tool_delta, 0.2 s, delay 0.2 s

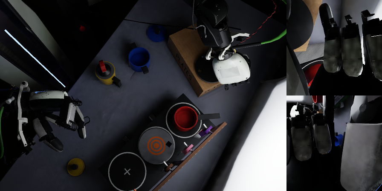R -189 622 60, 30 81 -51, -86 -1 -51, 46, tips 44 106 70, 47 36 76, 22 74 7, 36 73 -8, 46 74 -26. L 287 715 320, -9 96 25, 42 27 -87, 43, tips 47 -102 67, 47 -33 71, 24 -71 8, 36 -69 -6, 50 -67 -21. Camera 833, 0 96 28, 100 0 0

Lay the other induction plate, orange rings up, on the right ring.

R500500500500500500497t500500500i500500500 L507492503502484500497
